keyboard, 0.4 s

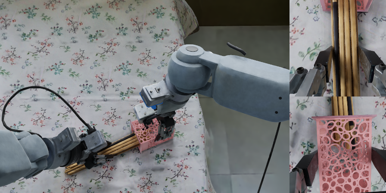R 16 1077 382, -27 95 -13, -42 0 91, 71. L -93 1120 335, 58 77 27, 42 0 -91, 37. Camera 1132, 0 91 41, 100 0 0

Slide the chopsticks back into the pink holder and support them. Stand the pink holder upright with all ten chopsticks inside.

R> d1 x41 L> d22 w11 x37
